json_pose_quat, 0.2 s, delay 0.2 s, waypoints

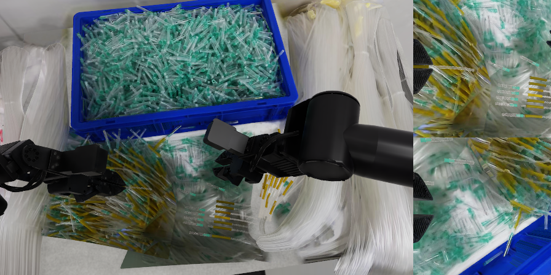R 356 12 84, 10 43 -90, 98 -21 1, 17. L 267 242 114, 6 -43 -90, -99 -14 0, 4. Camera 157 17 803, 35 5 -93, 14 -99 0
{"right": {"position": [0.356, 0.012, 0.084], "rotation": [0.138, -0.757, -0.614, -0.177], "gripper": 0.017}, "left": {"position": [0.267, 0.242, 0.114], "rotation": [0.146, 0.736, -0.638, 0.170], "gripper": 0.004}}

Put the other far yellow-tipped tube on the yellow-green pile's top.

{"right": {"position": [0.341, 0.013, 0.072], "rotation": [0.140, -0.757, -0.613, -0.176], "gripper": 0.018}, "left": {"position": [0.261, 0.263, 0.114], "rotation": [0.143, 0.747, -0.626, 0.173], "gripper": 0.000}}
